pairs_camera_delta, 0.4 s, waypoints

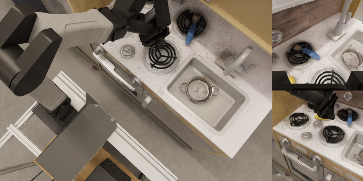R 81 -177 772, 82 2 58, 12 97 -20, 40. Camera 884, 0 -19 -98

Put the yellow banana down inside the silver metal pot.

position x=-53 y=-40 z=+41 rotation rx=-1.0 ry=+3.0 rz=+2.7 grip=-1
